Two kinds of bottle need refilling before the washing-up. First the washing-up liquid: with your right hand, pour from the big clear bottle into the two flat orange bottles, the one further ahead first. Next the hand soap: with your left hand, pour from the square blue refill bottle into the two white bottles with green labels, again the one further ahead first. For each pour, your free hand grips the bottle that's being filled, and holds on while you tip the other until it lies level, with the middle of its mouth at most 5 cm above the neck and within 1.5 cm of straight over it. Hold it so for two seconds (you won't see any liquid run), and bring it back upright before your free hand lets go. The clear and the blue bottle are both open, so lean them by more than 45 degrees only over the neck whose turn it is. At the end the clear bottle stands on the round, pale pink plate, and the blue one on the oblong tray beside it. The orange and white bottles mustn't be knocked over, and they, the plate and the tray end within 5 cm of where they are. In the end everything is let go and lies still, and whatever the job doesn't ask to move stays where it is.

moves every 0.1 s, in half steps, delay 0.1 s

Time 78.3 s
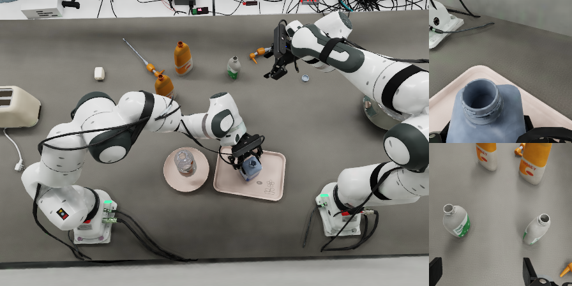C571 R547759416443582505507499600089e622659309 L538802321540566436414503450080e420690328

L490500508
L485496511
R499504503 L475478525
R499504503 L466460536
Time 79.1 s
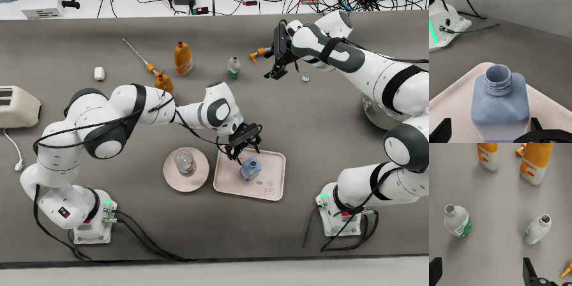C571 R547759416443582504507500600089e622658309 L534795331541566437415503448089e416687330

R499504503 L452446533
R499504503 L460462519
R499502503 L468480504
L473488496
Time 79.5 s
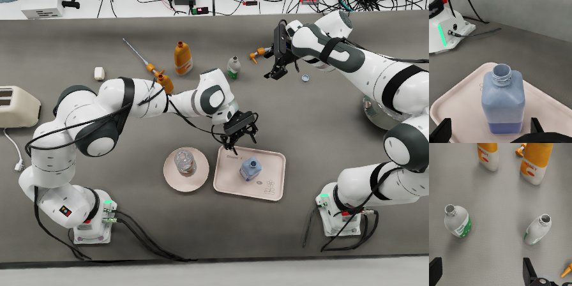C571 R547759416443582504507500600089e622658309 L530787338541565437415503448089e412684331

L476492491
L476494491
L476494491
L476494491
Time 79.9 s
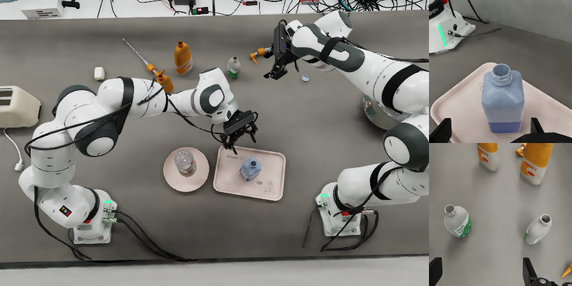C571 R547759416443582504507500600089e622659310 L530787338541565436415503448089e411683330

L479494492
L483496493
L489498493
L496498493
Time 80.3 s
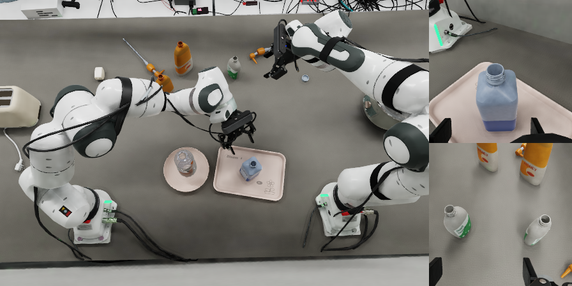C571 R547759416443582504507500600089e622659310 L528786338540566436414502449089e411682330

L499500496
hold
L505504503
L506502504
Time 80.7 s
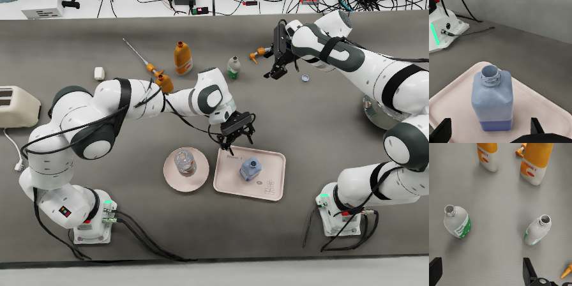C571 R547759416443582504507500600089e622659310 L527786337539567436414502450089e410681328

L507502502
L507502502
L507502502
L507502502
L507502502
L507502502
L507502502
L507502502
L507500502
L506498500
L506498500
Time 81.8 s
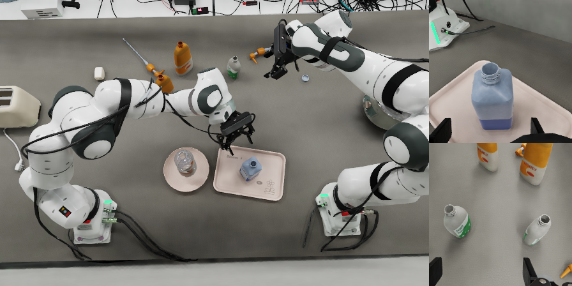C571 R547759417443582504507500600089e623659310 L526787337539567437414502449089e410681328

L506496500
L506496500
L506496500
L504498499
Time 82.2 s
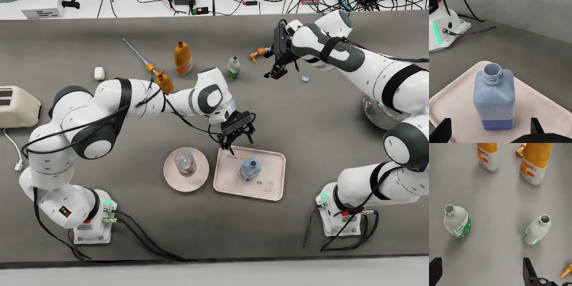C571 R547759417443582504507500600089e623659310 L527786337539567437414502449089e410681328

done
